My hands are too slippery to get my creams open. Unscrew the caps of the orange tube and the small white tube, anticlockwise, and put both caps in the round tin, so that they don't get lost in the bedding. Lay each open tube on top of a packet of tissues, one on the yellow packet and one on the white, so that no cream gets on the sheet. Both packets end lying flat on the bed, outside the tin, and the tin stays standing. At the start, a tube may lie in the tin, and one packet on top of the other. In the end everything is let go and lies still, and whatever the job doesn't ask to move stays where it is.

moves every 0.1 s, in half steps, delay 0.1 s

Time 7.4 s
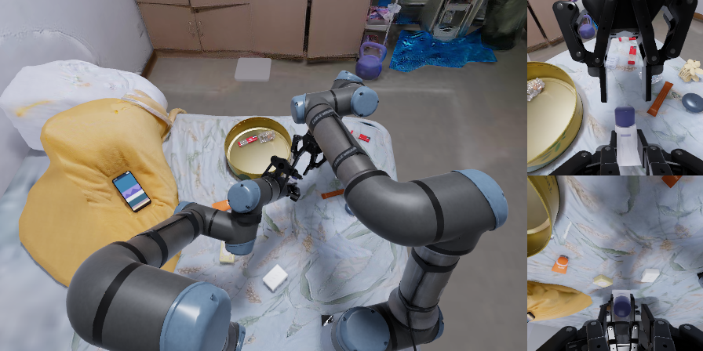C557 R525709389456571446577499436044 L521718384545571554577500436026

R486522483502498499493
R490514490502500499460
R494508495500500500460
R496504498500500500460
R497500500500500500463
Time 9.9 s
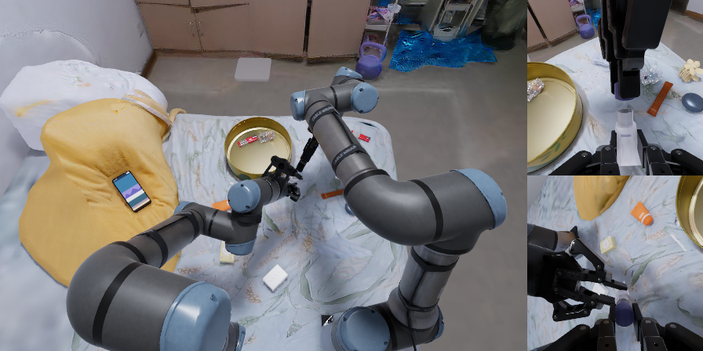C557 R526707390457572446520566572023 L521718384545571554576500436026

R502500503
hold
hold
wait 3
L498506490489488495490
L495510479481478491490
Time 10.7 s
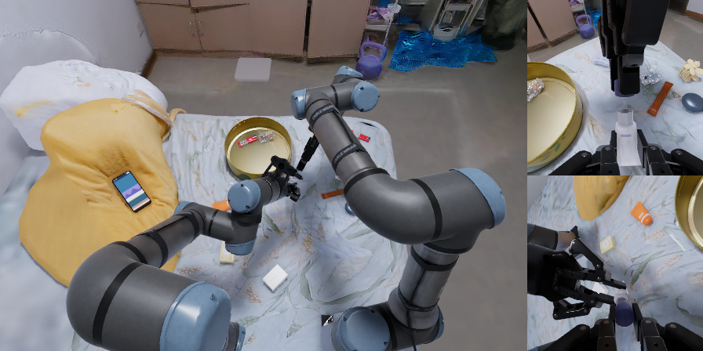C557 R526707391457572445519566572023 L521718384545571554577500436026

L490522451458452478490
L484530425438428468490
R494504516504502495490 L479538400421404460490
R486508532508506490490 L474544384410386456490
R465524571517514476490 L473546375409374457490
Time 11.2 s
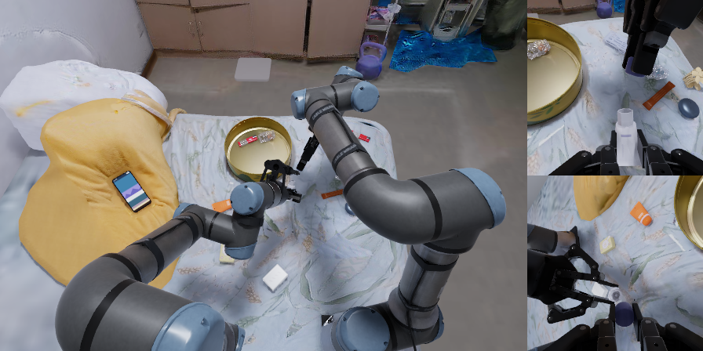C557 R526707392457572446520566572023 L519721377540578549590477462026

R444540605526522464490 L471546369408364459490
R422562633534530454490 L470546367411358464490
R405578650541536447490 L470546367413354470490
R392594656545540446490 L469548365418348477490
R384602659550542446490 L469548365421344482490
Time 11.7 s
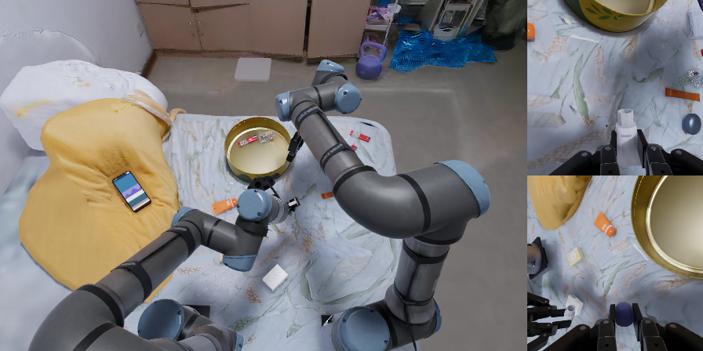C557 R518714407467586461540550577023 L515727358529590533581459542026

R382612656552544449490 L469548365426340488490
R381618654555546449490 L469548365431336495490
R389624644555546454490 L469554365435332502490
R397628636555546457490 L469558365437328508490
R418614609547538467490 L471566371442328514490
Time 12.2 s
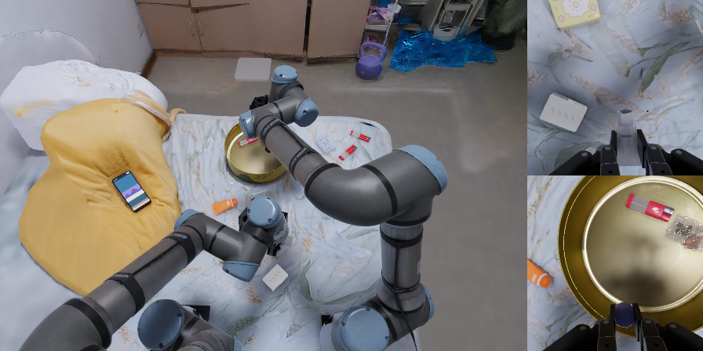C557 R501732430488599491566514573023 L511734340516598515522482596026

R437596584538530474490 L472572376446326521490
R457566554526520484490 L476568397454350522490
R476542532515512490490 L480564416464372522490
R487522516508506494490 L486546442475410517490
R493512507505504497490 L492530464486444512490
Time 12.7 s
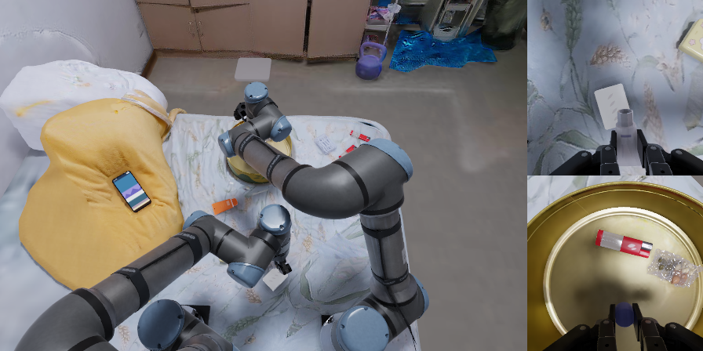C557 R492744442501599510577492563023 L507744324503600497448504585026

R497506502 L495518479493470507490
R498504501 L496510488495486503490
L497506492497494502490
L498504494
L498504494
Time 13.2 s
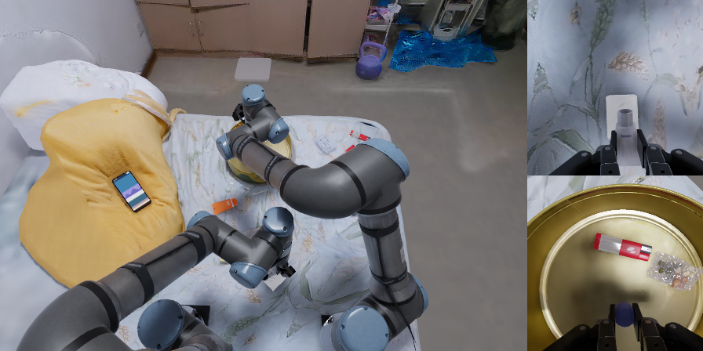C557 R491746443503599512578490562023 L506746321500600493433505574025

L499502496
hold
hold
hold
hold
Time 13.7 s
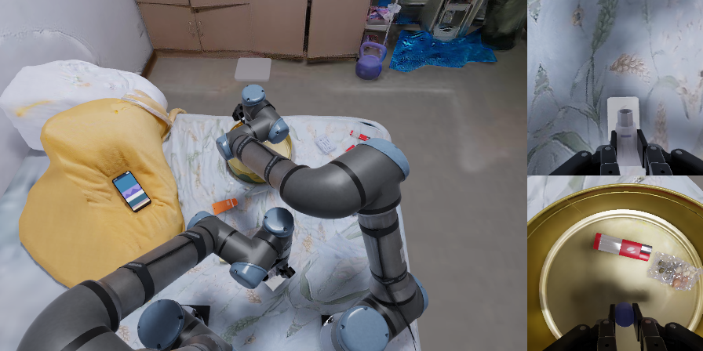C557 R491746443503599512578490562023 L506747320500600492433506574025

hold
R501508502 L501510502
R501516504 L500520500
R502536506 L500542497501500502490
R501552509 L501562494501500504490
R501558509 L501568494
R501558509 L501568494
R502546506 L499554496
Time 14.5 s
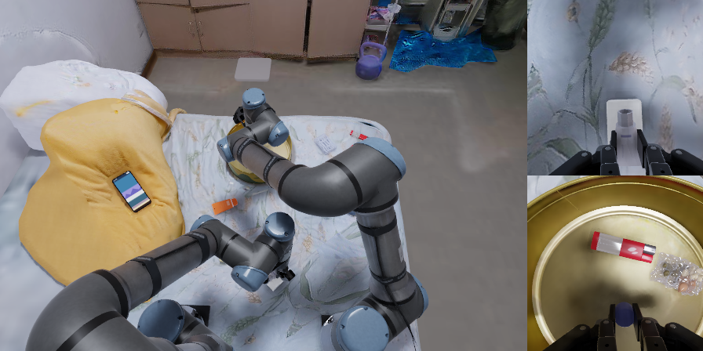C557 R491751444503599512578490562023 L506753320499600492433505574025

R501534504 L499540496
R501522502500500500514 L499524498500500500521
R501512502500500500514 L500514500500500500521
R499494498498500501514 L500498503500498500521
R499480496500500503514 L498486504500498500521
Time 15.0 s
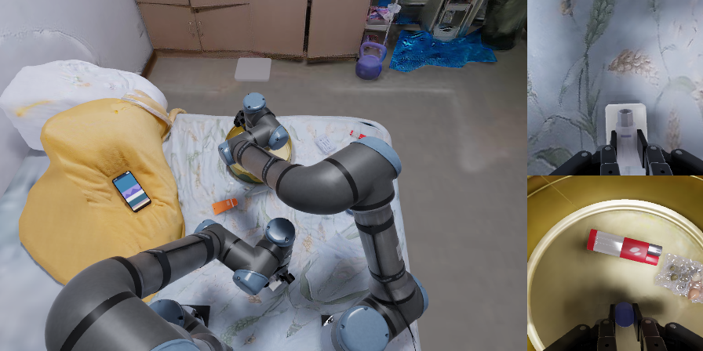C557 R492756444502599512578491562023 L506759319498600492433505575029

R493436480493508517515 L488464521501476502515
R489392466487514531500 L479444539502456503500
R480346441478524552500 L457436571505418504500
R473314419469532568500 L438436597505388504500
R466294399460538579500 L422446618505362504505
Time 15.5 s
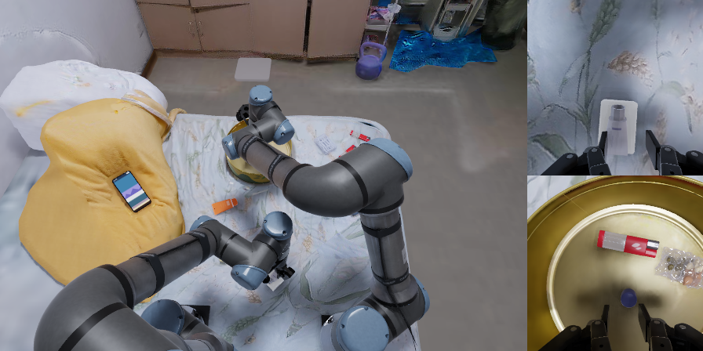C557 R490745440491599507581503559037 L504753323498600492422503562047

R464284386453540587500 L411454634505346504505
R464280379446540587505 L403464641505338504508
R464278379443538586505 L400472646505334504508
R471310396448530573506 L398478647504332502506
R476342414455524558506 L396484648503330500506
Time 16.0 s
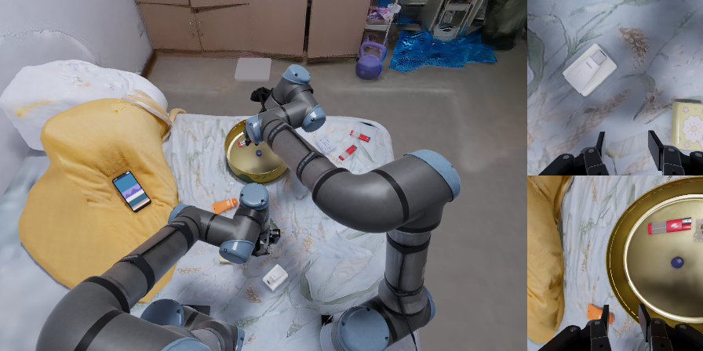C557 R485714423450586489579550535039 L491747342501600495401501489054

R484392443469516539500 L395490650502330499505
R490432465480510524500 L395494650502330499505
R495462482489506512500 L396500651500330497505
R499480491495502506500 L396506651498330497505
R499490496 L400518646497334495506
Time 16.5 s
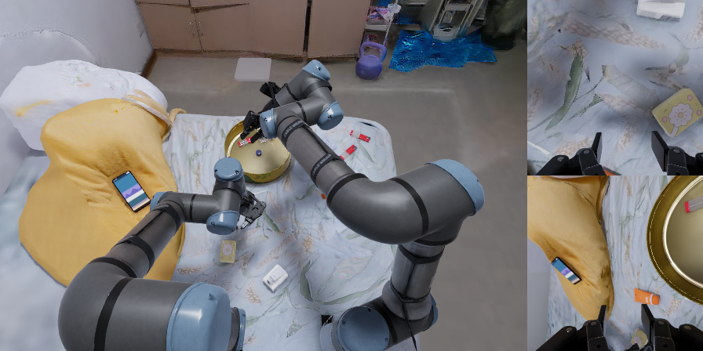C557 R482699415432571482569570519044 L476746364504600498446501416060

R500494497 L403528641497338495505
L421532617497364495500
L436532594498388497500
L457524564498426497500
L474516540500454497500
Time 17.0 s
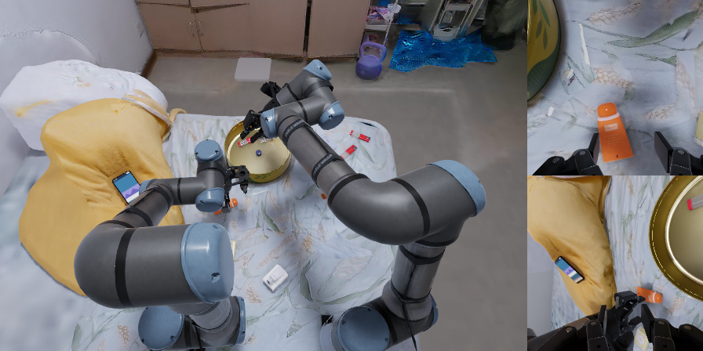C557 R482698414432570481568571518044 L463750383507600501520499402065

L484508523502474499500
L492504513502488499500
L496500508500494500500
L496500505
L498500504
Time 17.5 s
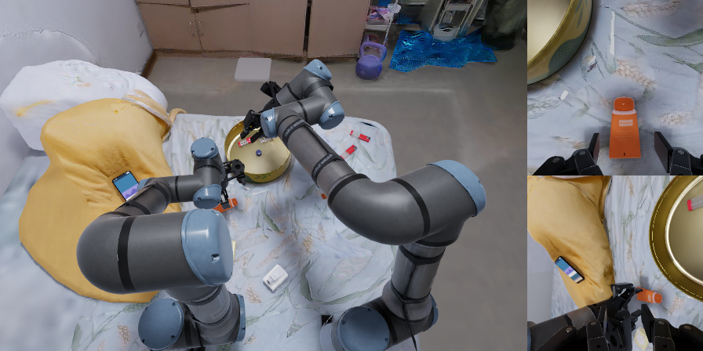C557 R482697414432571481568571518044 L461751386508600502534499406065

hold
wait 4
L502508499
L503518498
L506538498
L510558498
